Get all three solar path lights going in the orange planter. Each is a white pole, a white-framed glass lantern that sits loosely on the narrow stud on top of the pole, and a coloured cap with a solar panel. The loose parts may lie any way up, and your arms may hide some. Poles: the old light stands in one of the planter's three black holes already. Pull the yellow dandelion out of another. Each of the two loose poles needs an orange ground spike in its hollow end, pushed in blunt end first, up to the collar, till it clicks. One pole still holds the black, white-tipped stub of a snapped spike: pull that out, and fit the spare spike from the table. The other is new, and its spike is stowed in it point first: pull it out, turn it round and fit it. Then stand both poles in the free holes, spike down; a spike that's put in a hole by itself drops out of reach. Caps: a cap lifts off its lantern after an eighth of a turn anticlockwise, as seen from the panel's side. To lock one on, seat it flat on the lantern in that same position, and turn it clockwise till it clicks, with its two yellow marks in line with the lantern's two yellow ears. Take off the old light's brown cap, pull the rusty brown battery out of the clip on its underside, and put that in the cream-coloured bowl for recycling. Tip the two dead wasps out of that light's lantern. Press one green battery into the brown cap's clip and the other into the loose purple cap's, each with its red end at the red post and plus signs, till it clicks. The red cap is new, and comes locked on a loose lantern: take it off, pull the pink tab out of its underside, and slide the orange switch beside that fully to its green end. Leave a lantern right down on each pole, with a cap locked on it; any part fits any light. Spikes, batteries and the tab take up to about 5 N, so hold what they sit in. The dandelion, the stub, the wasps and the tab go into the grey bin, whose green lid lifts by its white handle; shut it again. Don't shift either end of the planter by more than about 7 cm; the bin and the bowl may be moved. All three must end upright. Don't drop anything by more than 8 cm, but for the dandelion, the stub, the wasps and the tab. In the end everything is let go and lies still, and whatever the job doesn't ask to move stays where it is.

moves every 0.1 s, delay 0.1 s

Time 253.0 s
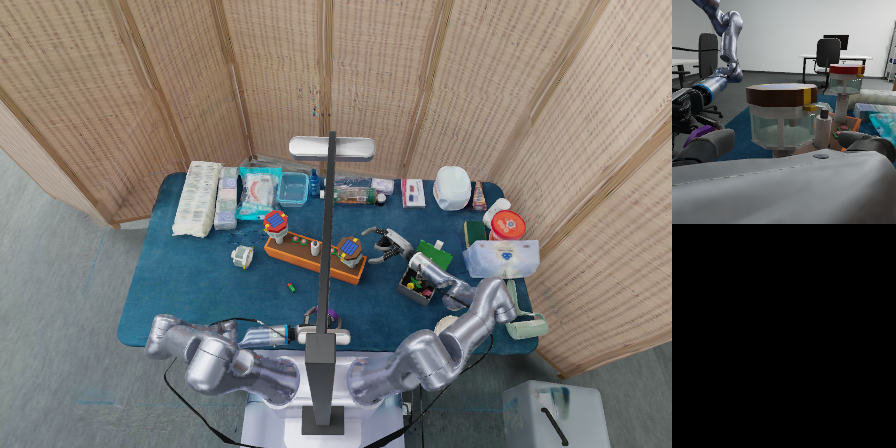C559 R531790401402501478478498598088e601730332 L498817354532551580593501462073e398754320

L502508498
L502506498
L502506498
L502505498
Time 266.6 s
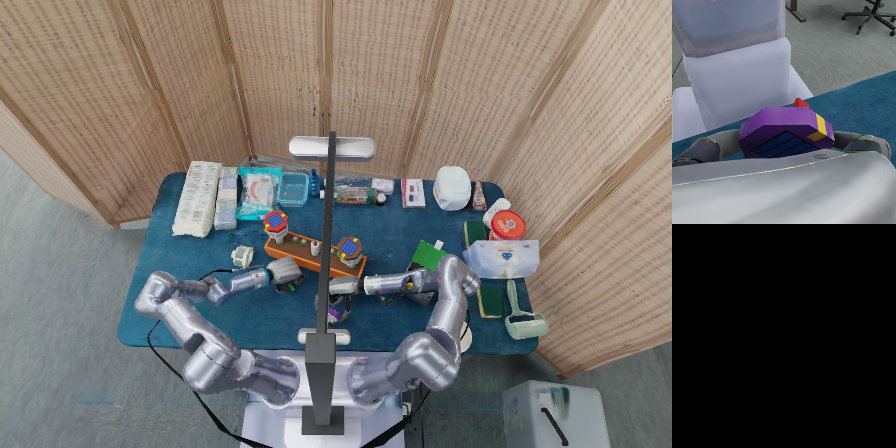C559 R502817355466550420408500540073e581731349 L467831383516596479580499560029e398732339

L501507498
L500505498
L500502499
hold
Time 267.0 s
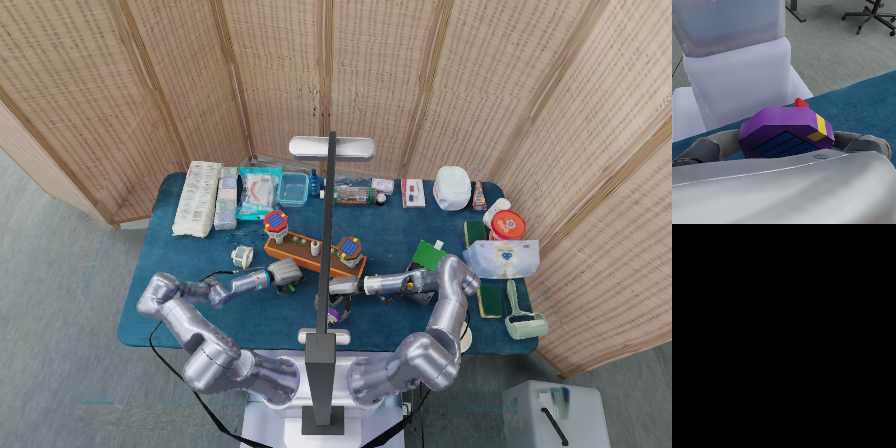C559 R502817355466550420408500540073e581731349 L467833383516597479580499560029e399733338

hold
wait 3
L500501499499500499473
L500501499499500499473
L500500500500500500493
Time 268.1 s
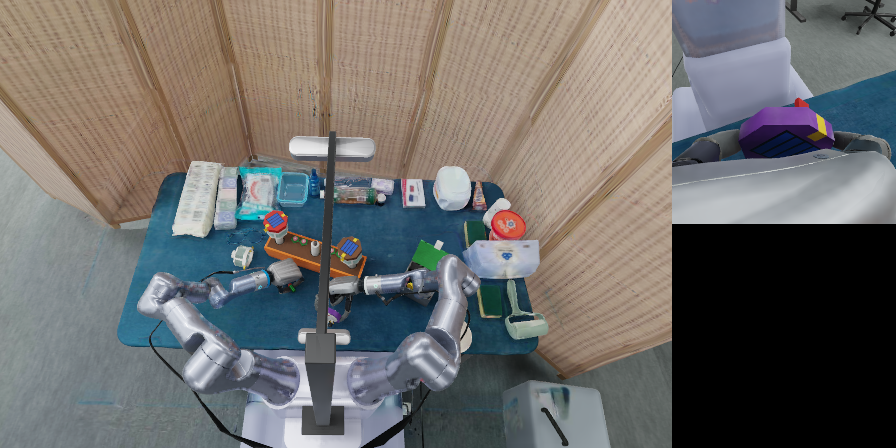C559 R502817355466550420408500540073e581731349 L467833383517596479580499560013e399733339

hold
hold
R501497501496503501490 L500488500
R501494502491506503490 L500476500
R501494503488508503490 L510470500502504496493
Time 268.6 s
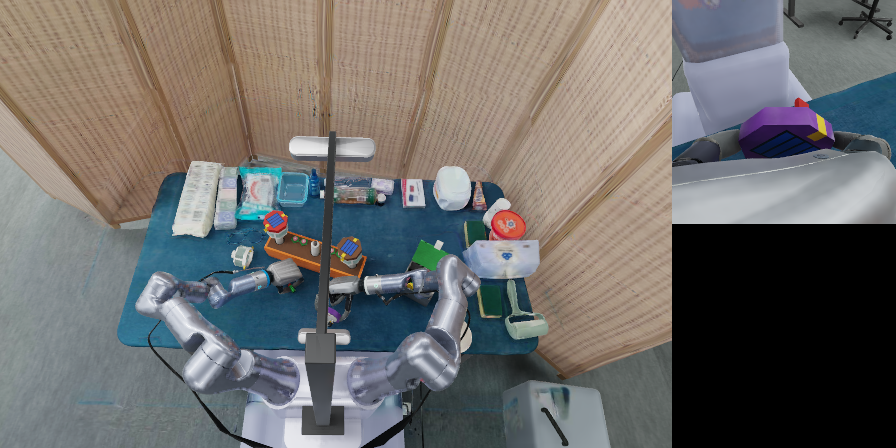C559 R502816355463546419409500542073e581731349 L467830382517596478580500559013e398732339

R501494503487508503490 L520471496504508491493
R501495502491506503490 L517479496504508493493
R502495503491506503490 L517482496504508493493
R501493503487508504490 L522480495505510490493
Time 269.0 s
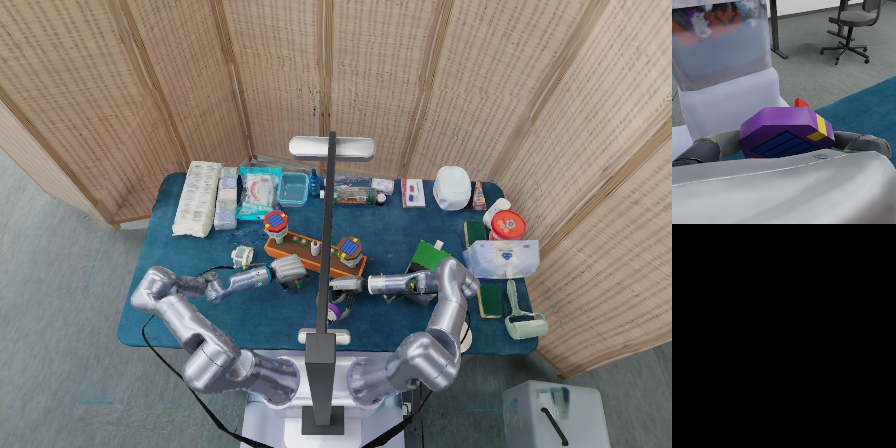C559 R502813356453530417414504551073e582733348 L474820381525595480585489552013e398727340

R501495502492506502490 L518485496504508492493
R501495501491507502490 L516485493504509492493
R501492503487509504490 L519479489505511489493
R502496503491506503490 L515484493504508492493
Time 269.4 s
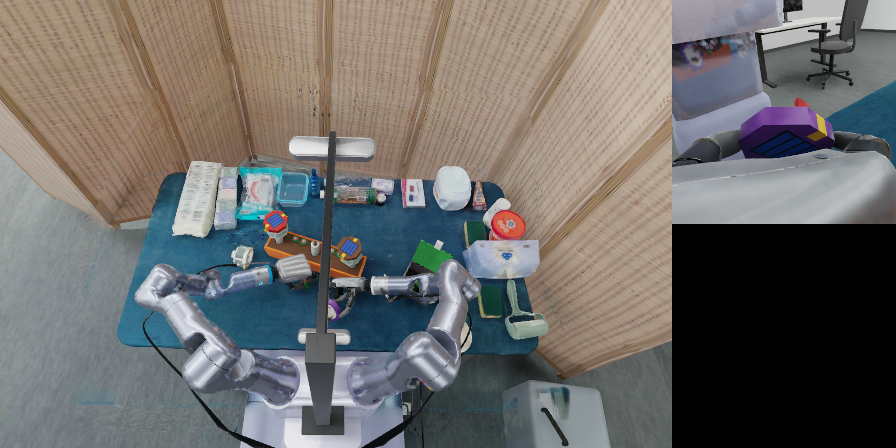C559 R502810357443515419419509558073e583734347 L482813378535592482588475539013e400728342

R501495502491506503490 L513483492503508492493
R501492503487508504490 L516477487504511489493
R501495501491506502490 L512483490504508491493
R501496501491506502490 L509483489504508491493
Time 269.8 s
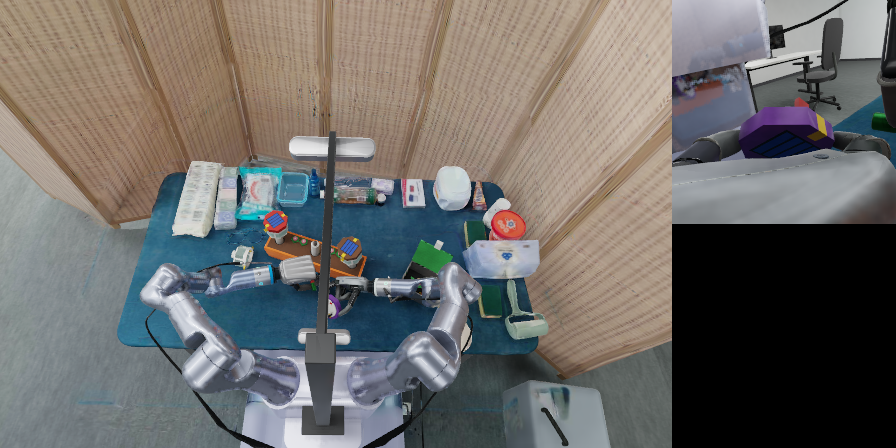C559 R503808358435500424425515564073e584736346 L488805373544588481588461526013e402730343

R501493503487509504490 L510477484504510489493
R501496502492506502490 L508483489503507492493
R500495500492505502490 L505484490503507493493
R500494502489507503490 L505481487504508491493
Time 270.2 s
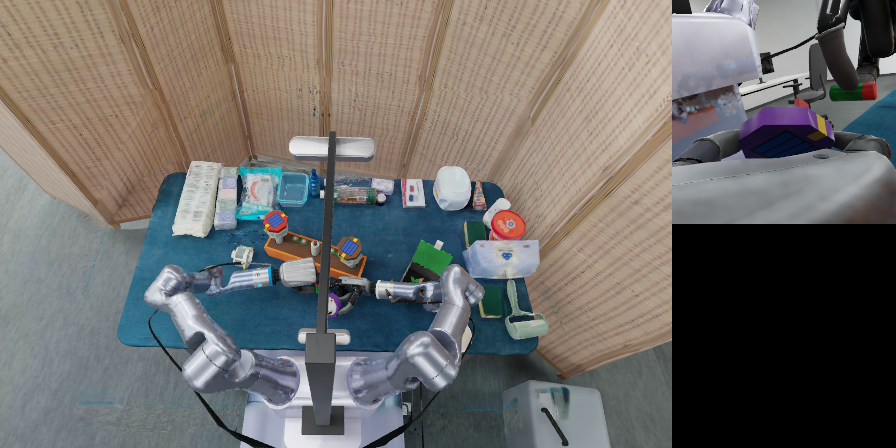C559 R503805359429487431430522568073e585736345 L491798368553582479585449514013e404733343

R502495503490507503490 L505481486504508491493
R502495502491506502490 L504485489503507493493
R501495502491506502490 L503487493503505494493
R501496502492506502490 L503489494503504495493
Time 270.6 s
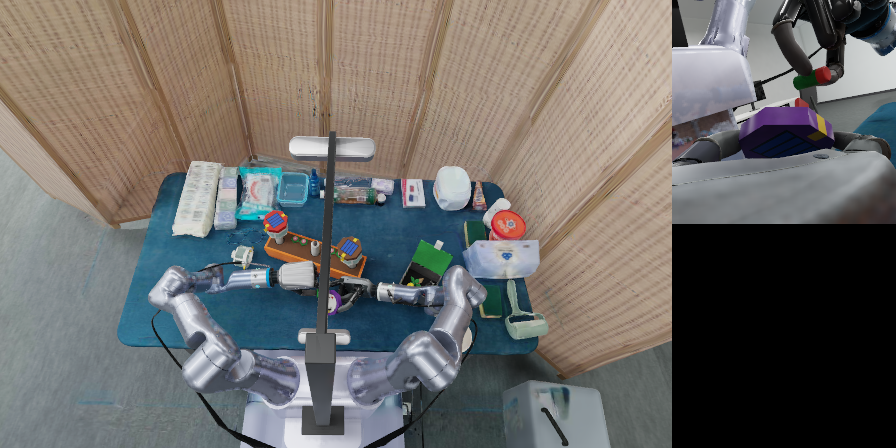C559 R503803360424476439435528570073e586736344 L492792363558578477580441504013e405735344

R501498501493505502490 L502491495502503496493
R501499501496503501490 L502494498501502498493
R501497501494504501490 L502497500
R501494501490506502490 L501498501
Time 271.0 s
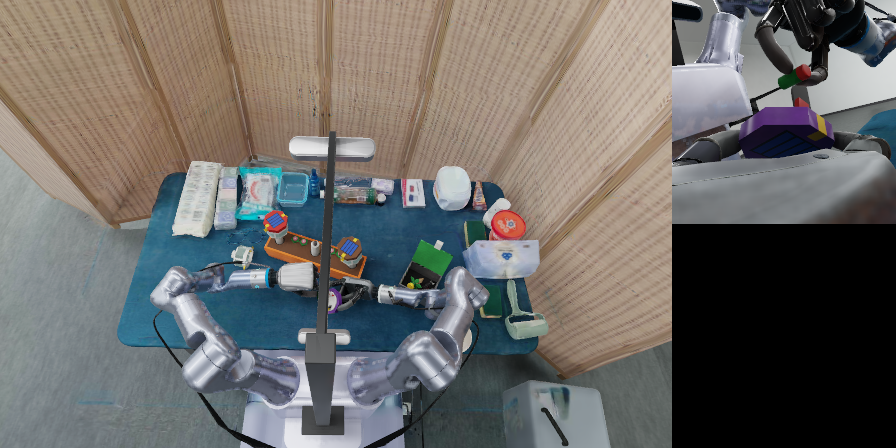C559 R503801360421468447439533572073e588736343 L493789361561575476577437499013e406735344

R501495502490506502490
R501496502490506503490
R501495502490507503490
R501497501494504501490
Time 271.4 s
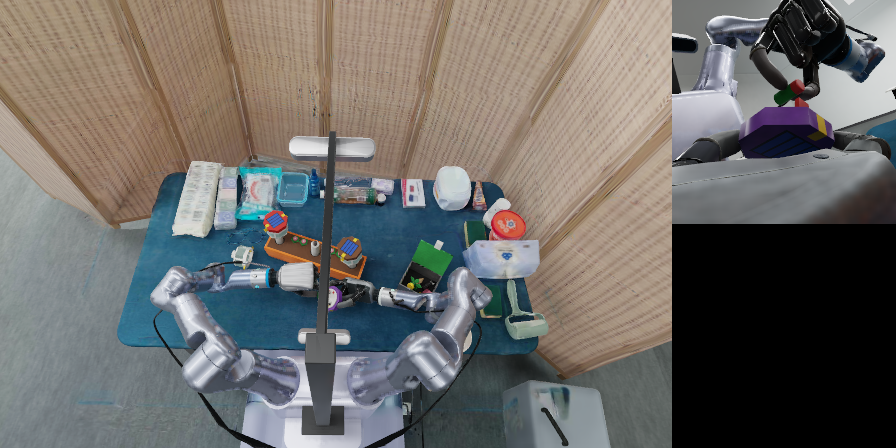C559 R503799361419459458443540571073e589736342 L493789361561575476577437499013e406735344

hold
hold
hold
hold
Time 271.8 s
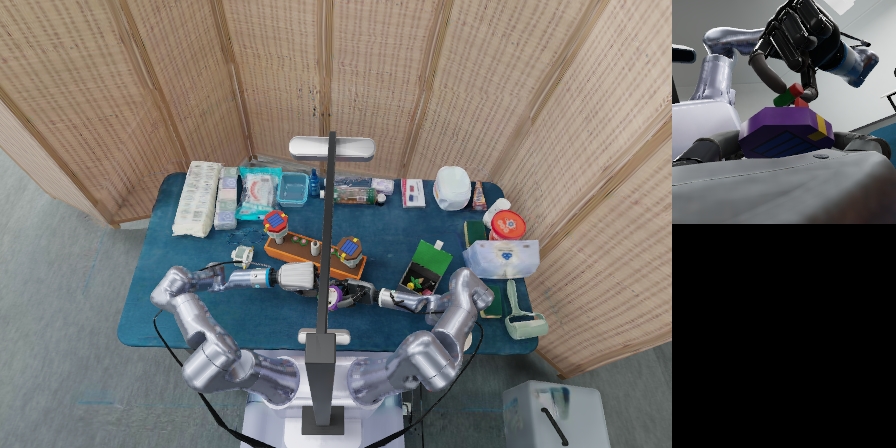C559 R503798361418456463445543571073e590735342 L493788361561575476577437498013e406735344

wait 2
L502502500500499500493
L503504500499498500493
L504506500499497500493
L504506500499497500493
L504506499
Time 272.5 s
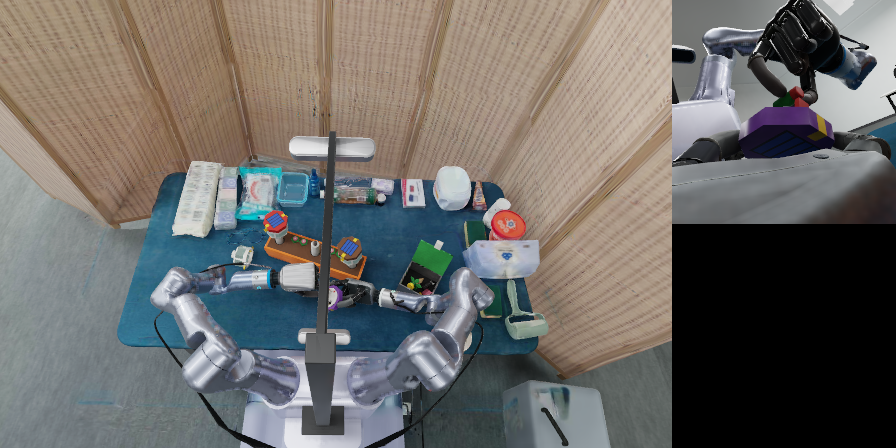C559 R503799361418456463445543571073e590735342 L494790361562575477577437500013e406736343

L504506500
L504507501
L504507501
L505506500
